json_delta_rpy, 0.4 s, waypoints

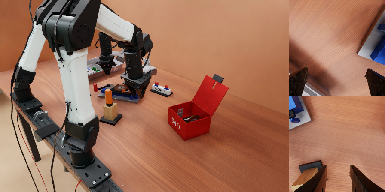R 308 -153 114, 20 6 -98, 12 -99 -4, 34. L 408 188 85, 3 0 -100, -65 -76 -2, 79. Camera -183 -695 521, 60 62 -50, 72 -70 0

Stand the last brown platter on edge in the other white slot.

{"right": {"position": {"x": 0.3, "y": 0.0, "z": -0.1}, "rotation": {"roll": -0.1, "pitch": -0.1, "yaw": 0.0}, "grip": 0.37}, "left": {"position": {"x": -18.8, "y": -131.6, "z": 10.8}, "rotation": {"roll": 0.4, "pitch": -3.3, "yaw": -31.6}, "grip": 0.88}}
